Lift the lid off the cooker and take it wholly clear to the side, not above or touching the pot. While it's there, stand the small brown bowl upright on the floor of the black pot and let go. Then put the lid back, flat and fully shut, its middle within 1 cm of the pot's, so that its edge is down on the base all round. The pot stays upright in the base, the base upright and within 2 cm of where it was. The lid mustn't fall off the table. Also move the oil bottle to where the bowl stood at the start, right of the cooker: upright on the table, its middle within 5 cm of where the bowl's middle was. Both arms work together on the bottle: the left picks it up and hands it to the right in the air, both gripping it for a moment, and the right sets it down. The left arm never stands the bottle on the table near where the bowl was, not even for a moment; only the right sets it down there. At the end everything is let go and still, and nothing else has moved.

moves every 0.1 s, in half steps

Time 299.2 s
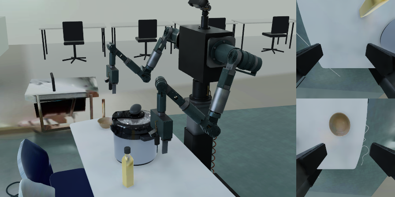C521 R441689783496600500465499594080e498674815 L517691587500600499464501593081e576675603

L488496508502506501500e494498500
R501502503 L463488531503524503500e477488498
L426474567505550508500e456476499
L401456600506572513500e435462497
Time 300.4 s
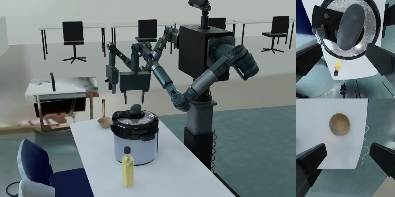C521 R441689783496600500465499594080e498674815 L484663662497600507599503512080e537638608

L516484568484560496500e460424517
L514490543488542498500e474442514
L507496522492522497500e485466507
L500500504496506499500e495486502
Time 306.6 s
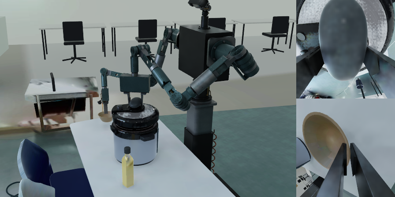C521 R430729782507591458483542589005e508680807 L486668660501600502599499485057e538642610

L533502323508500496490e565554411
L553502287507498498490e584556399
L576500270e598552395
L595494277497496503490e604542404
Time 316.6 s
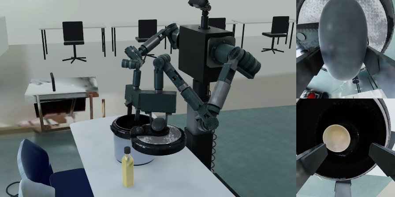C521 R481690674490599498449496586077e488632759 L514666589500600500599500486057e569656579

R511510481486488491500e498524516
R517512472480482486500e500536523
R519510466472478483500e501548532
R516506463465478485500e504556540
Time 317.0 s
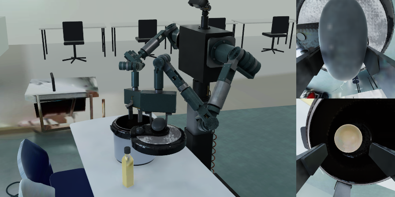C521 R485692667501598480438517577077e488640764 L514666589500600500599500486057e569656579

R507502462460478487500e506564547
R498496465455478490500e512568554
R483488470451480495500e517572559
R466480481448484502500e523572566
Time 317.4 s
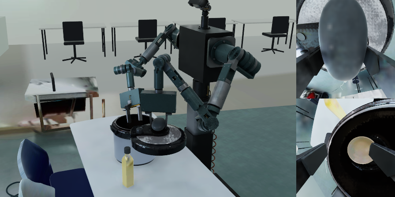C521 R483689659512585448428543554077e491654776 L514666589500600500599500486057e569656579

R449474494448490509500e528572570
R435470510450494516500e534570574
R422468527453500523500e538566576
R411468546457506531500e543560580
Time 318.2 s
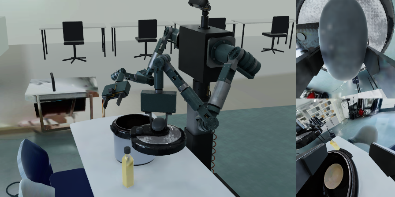C521 R449672676481538410409529531077e507677807 L514666589500600500599500486057e569656579

R433470590485516539500e543526567
R444474584491516537500e539520561
R458478574495512532500e534514551
R468480563499510527500e527510542
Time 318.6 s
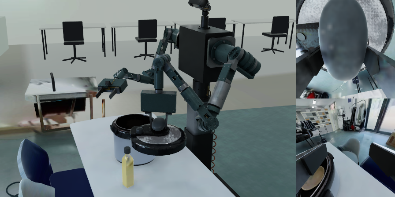C521 R438666693463525410408507539077e515681819 L514666589500600500599500486057e569656579

R479486546499508519500e521506531
R490492526500504511500e513504517
R497498509e506502507
hold
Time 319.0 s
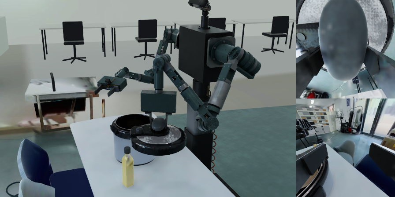C521 R436664697459522411409501542077e517682822 L514666589500600500599500486057e568656580

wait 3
L487502517e489498507
L455510564505502498490e462494527
L420516626510502497490e431488554
L399516682510502497490e407478579
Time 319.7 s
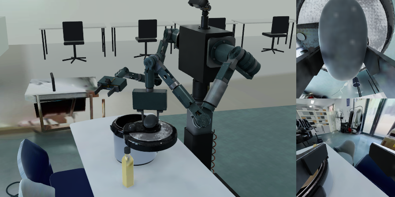C521 R436664697459522411409501542077e517682822 L502668608502600504599499487057e559653587

L399510721508504496490e396464598
L414502739501504498490e395450611
L436496732494502500490e407440615
L457494704490502503490e425440606
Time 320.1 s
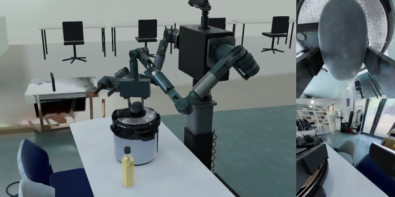C521 R436664697459522411409501542077e517682822 L486669655503600504599498487057e540644608

L477492656491502507490e447448585
L490494592494500504490e470466553
L496496535e487486523
L499498508
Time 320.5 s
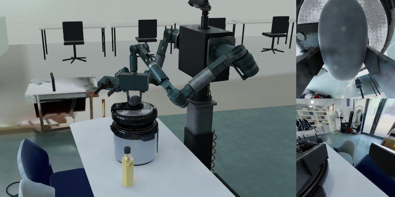C521 R436664697459522411409501542077e517682822 L483669672500600500599500487057e534638618

hold
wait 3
L501510496
L502520494
L504526495
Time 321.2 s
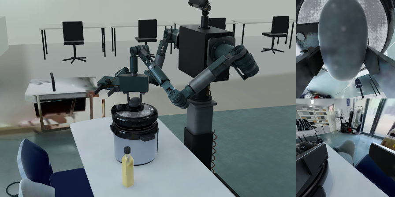C521 R436664697459522411409501542078e517682822 L484671671500600500599500487057e535639617

L504528495
L503526499
L501526498
L501522498
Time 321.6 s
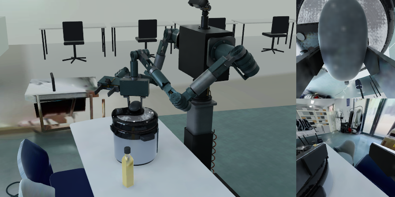C521 R436664697459522411409501542077e517682822 L484676671500600500599500487057e536642616

L501518498
L502514501
L502514501
L500514500
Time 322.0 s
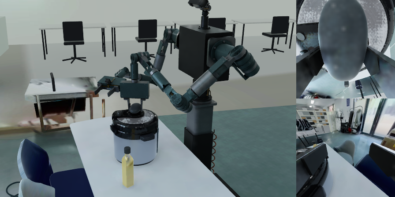C521 R436664697459522411409501542077e517682822 L484679671500600500599500487057e537644616

L500514500
L500508500500502500524
L500502500500502500524
L500500500499500502516
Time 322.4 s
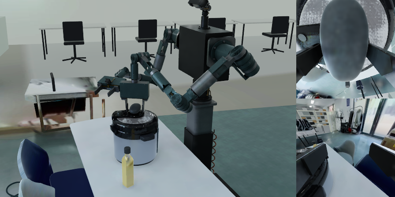C521 R436664697459522411409501542078e517682822 L484680671499600500599501486080e537644616

hold
hold
hold
L500490500
L500478500
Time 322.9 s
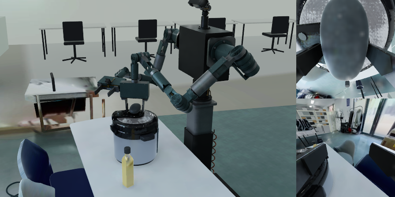C521 R436664697459522411409501542078e517682822 L484679671499600500599501486080e537643616

L500474500
L498474499
L498474499
L500472500
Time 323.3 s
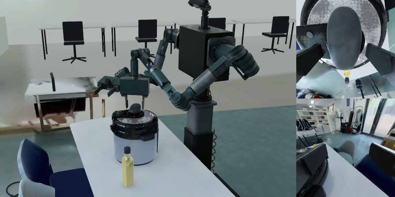C521 R436664697459522411409501542078e517682822 L484674671499600500599501486080e536641616

L499472502
L499474502
L500474500
L500474500
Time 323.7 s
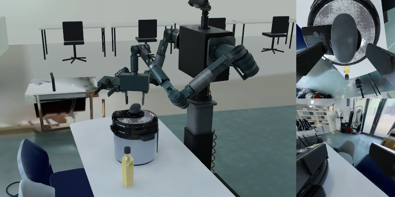C521 R436664697459522411409501542078e517682822 L484668671499600500599501486080e534639617

L499484502
L499496502
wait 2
L499498497e500500500
L494496493504498500500e503502499
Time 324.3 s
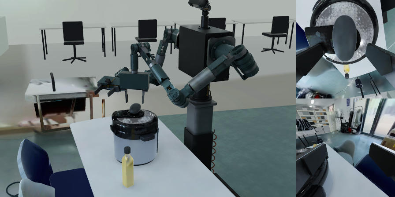C521 R436664697459522411409501542078e517682822 L484666671499600501599501487080e534638617

L487496489510496497500e505508498
L480492484513496499500e508512496
L475490476519494501500e512516492
L471492468523490500500e514520490
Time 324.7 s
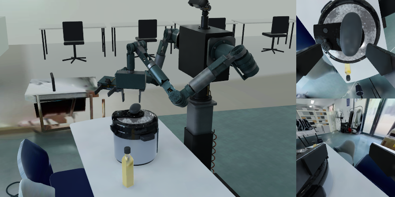C521 R436664697459522411409501542078e517682822 L479664667499599512600502490080e535640616

L467492458526488499500e516524491
L466494447528486500500e518526492
L467498439529484502500e521528491
L469504429529484502500e522530491
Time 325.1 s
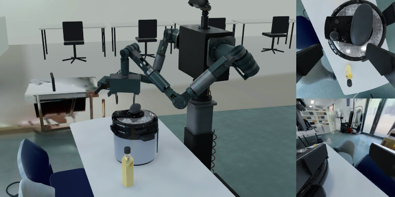C521 R436664697459522411409501542078e517682822 L472662655496595532600504501080e539646614

L472510419531482503500e524530494
L475518412531480503500e527534495
L481526406530478505500e529534496
L489532402530476507500e530534498
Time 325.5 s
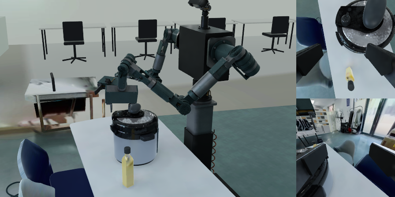C521 R436664697459522411409501542078e517682822 L467666636487585551598506517080e545652614

L499540397530476507500e530534500
L509548399528476506500e529532502
L517554402526474505500e529530502
L524558406524474505500e528528504
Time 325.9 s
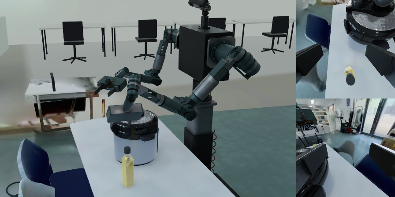C521 R436664697459522411409501542078e517682822 L468676615473573563594505535080e551659614

L531560411519476505500e526526503
L537560418518476504500e526524505
L540558427516476504500e525522507
L540556438513478505500e523520508
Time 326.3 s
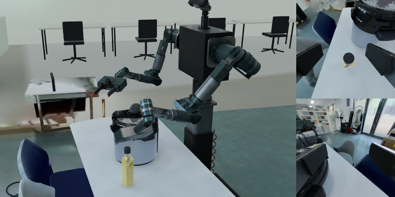C521 R436664697459522411409501542078e517682822 L476689598459563566586503551080e556663615

L538552448511482504500e519516507
L535544457509484503500e515512506
L530536466508486503500e511510504
L524526477506490502500e509506503
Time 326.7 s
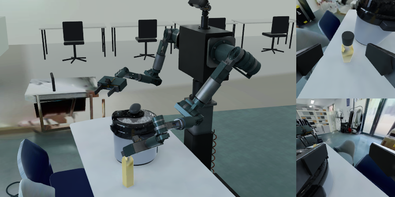C521 R436664697459522411409501542078e517682822 L482697590450558565580502560080e559666616

L514516486e504504500
L507506494e503502499
hold
hold
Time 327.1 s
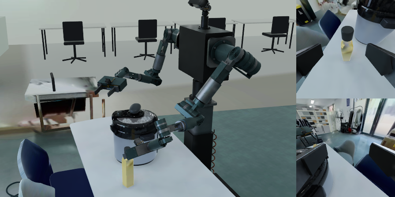C521 R436664697459522411409501542078e517682822 L484699589450557565579501561080e560667617

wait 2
L500510504
L499520508500498500500
L500526511
L502524511
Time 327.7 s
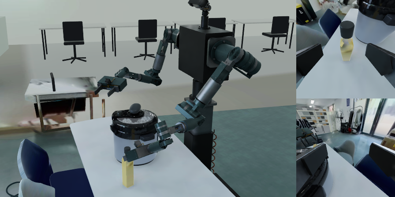C521 R436664697459522411409501542078e517682822 L484702590449558564579501562080e561668618

L500524511500498500500
L498524510e522518504
L498524512e523518500
L498526512
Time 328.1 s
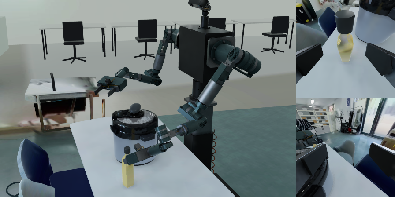C521 R436664697459522411409501542078e517682822 L483708592448557563578501563080e564670619

L493522514
L491520514
L491520514
L490520516e518512498
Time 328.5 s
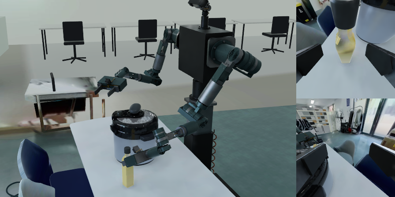C521 R436664697459522411409501542078e517682822 L481712595448557563578502563080e565671620

L490520516e518512496
L493524512
L491520514
L491518514
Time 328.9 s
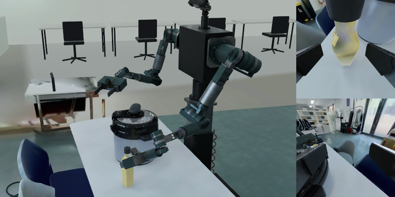C521 R436664697459522411409501542078e517682822 L479716597448557563578501563080e567673620

L495512509e513508494
L495512507e516510491
L495516509
L495512509
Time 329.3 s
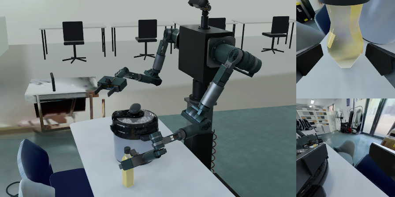C521 R436664697459522411409501542078e517682822 L477718599448557563578501563080e569674619

L497504503501498498460
L499500502500498500460
L499500502500500500460e508504496
L500500500500500500460e507502492
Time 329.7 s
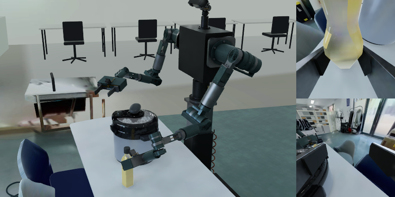C521 R436664697459522411409501542078e517682822 L477719600448557563578501563044e569674620

L501502498500500500460
L500502500500500500460
L500500500500500500460
L500488500
L500476500
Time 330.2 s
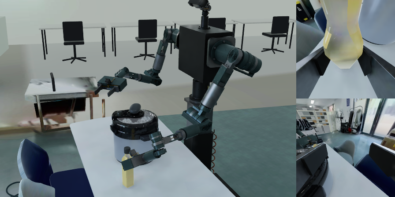C521 R436664697459522411409501542078e517682822 L478719600448558563577500563044e570674619

L500472500
L498472499
L498472499e509504488
L497470501e511506487
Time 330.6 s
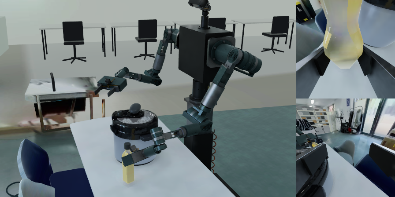C521 R436664697459522411409501542078e517682822 L478713600448558563577500563044e570675619

L500484500
hold
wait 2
L497500501e499500497
L490496503499500497490e497498497
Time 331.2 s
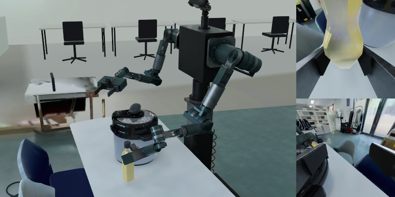C521 R436664697459522411409501542078e517682822 L478712601449558563577499563044e571675618

L481488506498498495490e493496495
L469480510496496494490e489494494
L459476513496496492490e486490493
L451470518495494492490e481488489
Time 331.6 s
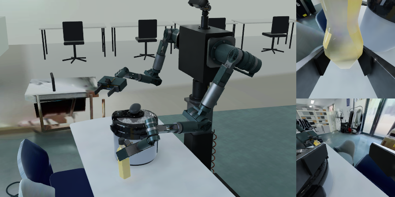C521 R436664697459522411409501542078e517682822 L471708603450562560575497566044e568673617

L445462522493492491490e480486491
L440456529493492491490e476484489
L434450533493490491490e473482488
L430444538492488493490e473480488
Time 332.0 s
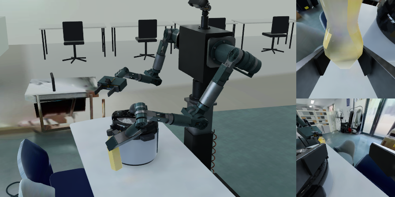C521 R436664697459522411409501542078e517682822 L458698609450569553569495572044e563670615

L430438547491486495490e473478488
L431434555491486497490e470476489
L432432562490486498490e469474491
L435428568493486502490e467472490
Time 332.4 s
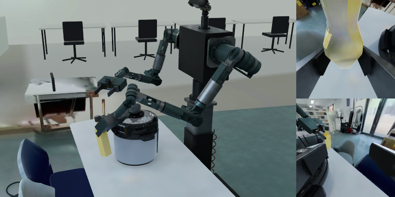C521 R436664697459522411409501542078e517682822 L443685620447573542560497580044e557665612

L438426575494486504490e469472491
L444426584496486505490e469470491
L452426591497486508490e469470493
L459430594497488509490e472470494
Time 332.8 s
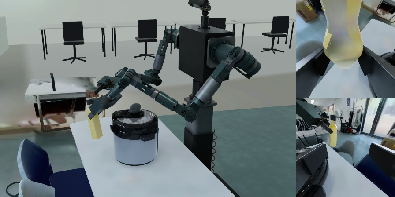C521 R436664697459522411409501542078e517682822 L432670638439572534550501586044e551659611

L468434599498490510490e472470496
L476440600503492510490e474470497
L484444601505494510490e475472497
L491450599503494510490e477472500
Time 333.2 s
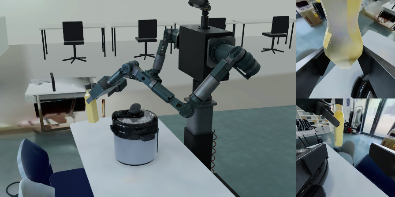C521 R436664697459522411409501542078e517682822 L427657659432567531544502590044e545653610

L497458595503496510490e478474501
L504466589505498510490e483478500
L506472581505498508490e485480499
L510478572506500507490e485480501
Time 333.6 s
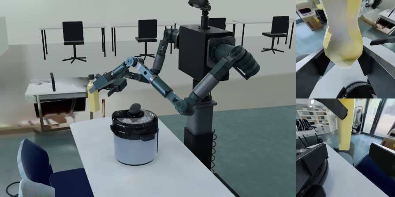C521 R436664697459522411409501542078e517682822 L428651677428561532542501591044e542648610

L509482561504502506490e489484502
L510488548503500503490e491488501
L507492534e493490502
L503496520501502503490e496494499
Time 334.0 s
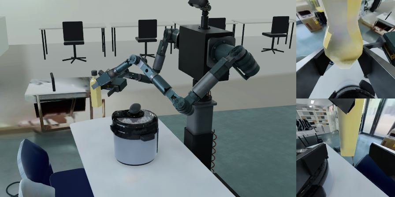C521 R436664697459522411409501542078e517682822 L430649686427559534542500591044e540646611

L502498507e501500498
hold
hold
hold
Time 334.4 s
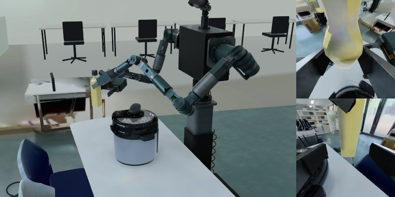C521 R436664697459522411409501542078e516682821 L430649687426559534542500591044e540646610

hold
R486506480e492498480
R465514440e476494444
R465512427e471490434
R485502458e485494465
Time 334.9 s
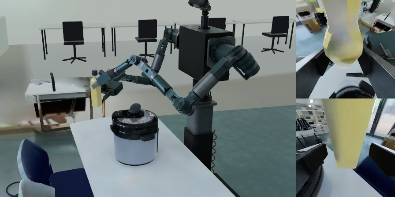C521 R430667688459522411409501542078e513681813 L430649687426558534542500591044e540646610

R498498489
hold
hold
hold
R500500500500500500460
